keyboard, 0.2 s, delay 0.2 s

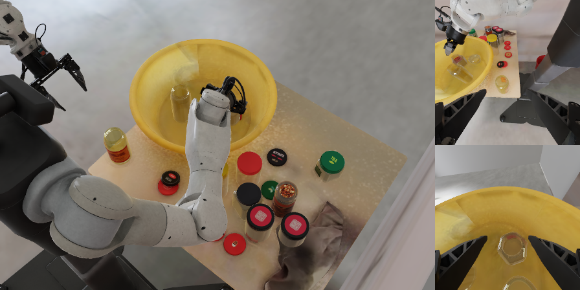R 35 1111 865, 22 65 73, 89 17 -42, 82. L -410 970 755, 54 74 -40, -59 0 -81, 81. Camera 1248, 0 85 52, 100 0 0

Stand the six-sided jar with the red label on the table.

R> d9 f3 s4 k2 e1 l2
